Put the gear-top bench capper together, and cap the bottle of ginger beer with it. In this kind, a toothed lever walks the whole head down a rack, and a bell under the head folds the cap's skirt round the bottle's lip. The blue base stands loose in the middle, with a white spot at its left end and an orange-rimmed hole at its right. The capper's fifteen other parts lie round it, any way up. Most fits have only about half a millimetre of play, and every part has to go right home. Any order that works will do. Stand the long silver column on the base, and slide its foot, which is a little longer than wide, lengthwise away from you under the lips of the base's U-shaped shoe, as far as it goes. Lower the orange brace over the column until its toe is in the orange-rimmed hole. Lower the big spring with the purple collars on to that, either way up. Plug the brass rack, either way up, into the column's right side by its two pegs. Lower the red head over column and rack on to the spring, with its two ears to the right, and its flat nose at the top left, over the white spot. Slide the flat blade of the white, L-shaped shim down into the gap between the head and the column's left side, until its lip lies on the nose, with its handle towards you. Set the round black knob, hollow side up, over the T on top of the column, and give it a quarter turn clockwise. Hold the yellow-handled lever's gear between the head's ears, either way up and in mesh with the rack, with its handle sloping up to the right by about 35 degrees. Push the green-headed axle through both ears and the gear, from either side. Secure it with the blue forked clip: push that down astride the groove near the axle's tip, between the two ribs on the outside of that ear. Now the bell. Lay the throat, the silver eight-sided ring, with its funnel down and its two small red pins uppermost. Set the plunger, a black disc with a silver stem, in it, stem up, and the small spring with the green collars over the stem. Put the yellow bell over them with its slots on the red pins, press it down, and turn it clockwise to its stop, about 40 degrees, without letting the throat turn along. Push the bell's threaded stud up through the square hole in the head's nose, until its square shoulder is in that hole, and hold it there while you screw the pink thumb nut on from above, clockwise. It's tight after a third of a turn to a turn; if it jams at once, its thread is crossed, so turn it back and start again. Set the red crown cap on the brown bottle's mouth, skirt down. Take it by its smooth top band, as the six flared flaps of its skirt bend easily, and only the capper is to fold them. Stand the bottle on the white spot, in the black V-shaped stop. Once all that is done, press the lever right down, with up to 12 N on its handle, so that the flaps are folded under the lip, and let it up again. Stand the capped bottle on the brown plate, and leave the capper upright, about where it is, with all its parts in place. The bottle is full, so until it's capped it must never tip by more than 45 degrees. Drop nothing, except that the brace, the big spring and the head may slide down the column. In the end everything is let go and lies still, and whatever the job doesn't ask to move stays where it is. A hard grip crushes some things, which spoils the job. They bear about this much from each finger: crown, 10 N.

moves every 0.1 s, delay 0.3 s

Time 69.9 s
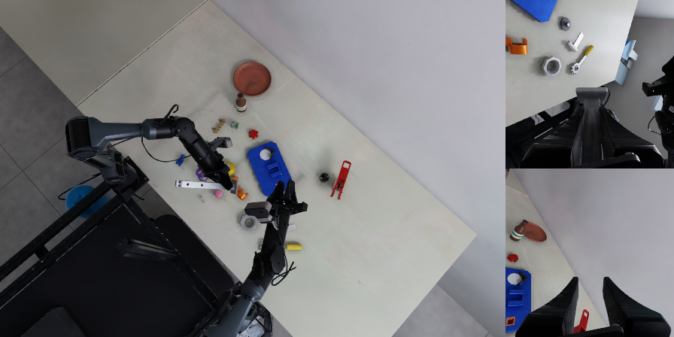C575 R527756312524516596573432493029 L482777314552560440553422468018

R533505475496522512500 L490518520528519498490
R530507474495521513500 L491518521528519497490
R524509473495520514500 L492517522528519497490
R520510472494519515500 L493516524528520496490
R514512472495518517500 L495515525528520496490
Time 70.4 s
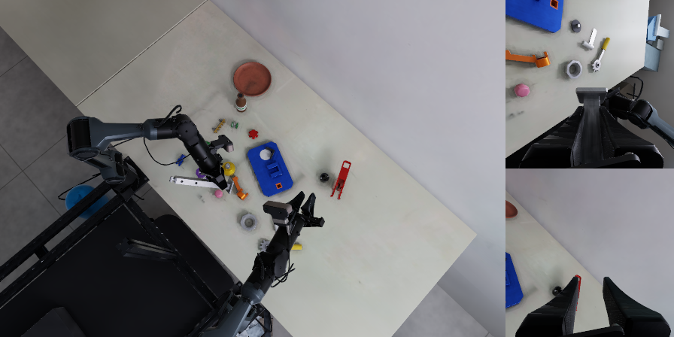C575 R541760303549529582578443474029 L478781316541574446539433437018

R510514472494516517500 L496515526527521496490
R503516473494515518500 L497514527527521496490
R499516473493513518500 L497513528527521496490
R493516474493512519500 L498512529527521496490
R488516475494511520500 L500511530527521496490
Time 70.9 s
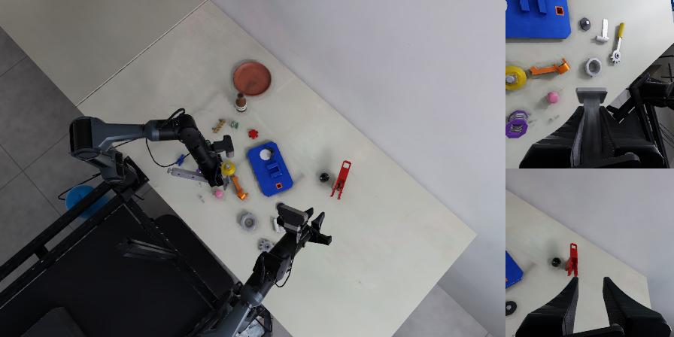C575 R548767291559548565580458458029 L476785320532584457518450415018

R482515477494509521500 L501510530527521496490
R478514479494508522500 L502509530526522496490
R473512481494506523500 L503508531526522496490
R469511482495505523500 L505507531526523496490
R464509484495503523500 L506507531526523496490
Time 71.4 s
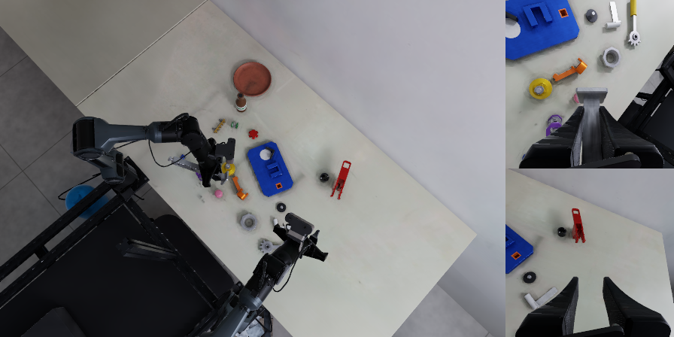C575 R544776280552570549581477447029 L474788325526592470493471405018

R460507486495501523500 L507506531526523496490
R472502491497500516500 L509505531526523496490
R485498496499499508500 L511504531525523495490
R495495500 L513503531525523494490
R498494502 L515502531525524494490
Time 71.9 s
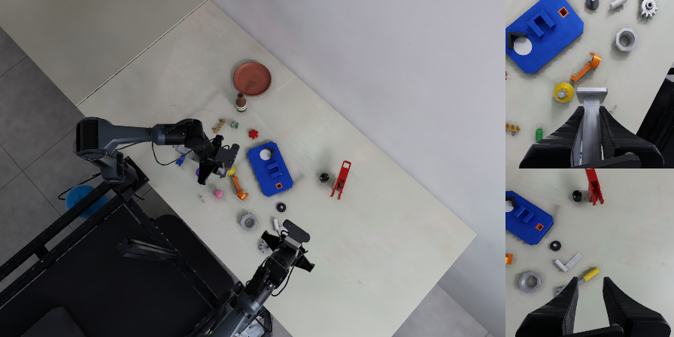C575 R531781273530587539581499441029 L474791331521596483465491407018

R499495502 L516501530525524494490
R499495502 L517501529525525494490
R499496502 L519500528525525494490
R499498501 L520499528525525494490
L520499527525525495490
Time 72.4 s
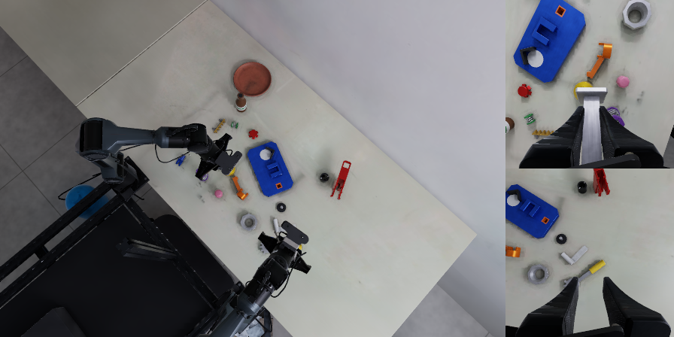C575 R529781272526588539581502441029 L476794336521598496441510420018

L520498525525525495490
L521498524525526495490
L522498523524526495490
L523498521524527495490
L523499520524527495490
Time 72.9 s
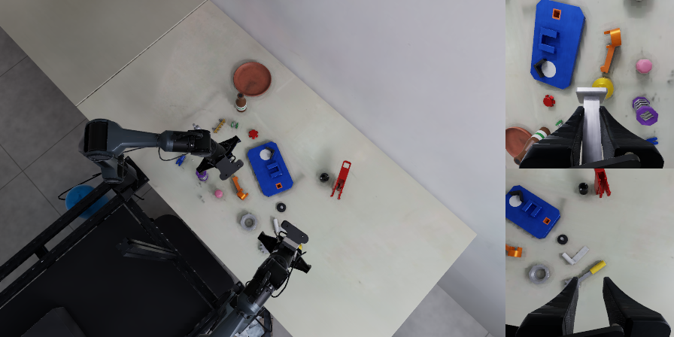C575 R529781272526588539581502442029 L480797340524597509421525444018

L522500518524527496490
L522500517524527496490
L523500515524527496490
L523500514523528496490
L524500512523528497490
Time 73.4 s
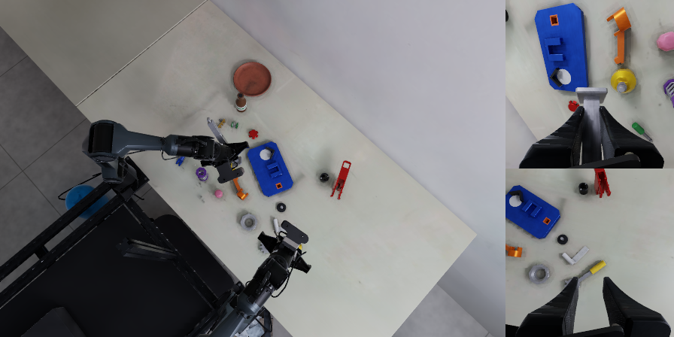C575 R529781272526588539581502442029 L486799343531593519410535474018

L524500510523529497490
L525500508524529497490
L525500506523529497490
L525501504523529497490
L525501502523529497490
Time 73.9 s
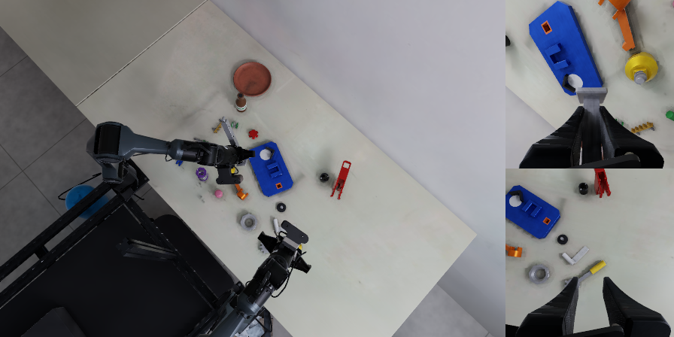C575 R529781272526588539581502442029 L492802345538589526407537508018

L525501499523530497490
L525501498522530497490
L525502496522531497490
L525503494522531498490
L525504491522531498490
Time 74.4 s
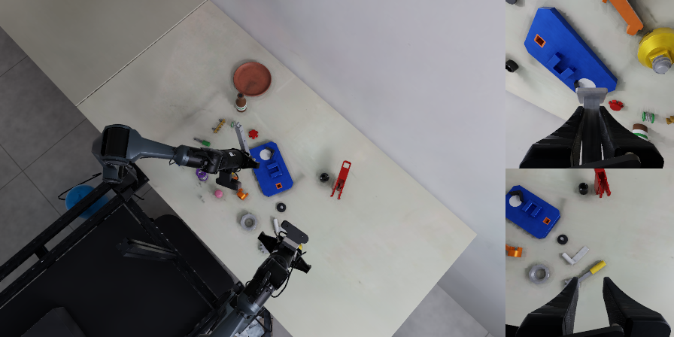C575 R529781272526588539581502442029 L497806345545584530414532541018

L524505489522531498490
L523506487521531498490
L523506485521531499490
L522508483520531499490
L521508481520531499490
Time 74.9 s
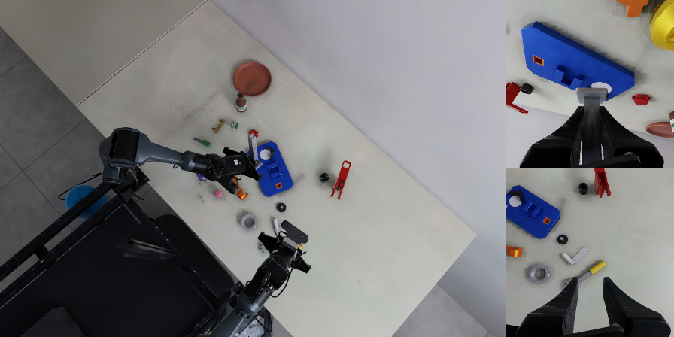C575 R529781272526588539581502442029 L504812343554578532431519570018

L516504484515524499490
L511505488510518498490
L508506490506513498490
L507508492505511498490
L506505492505511499490
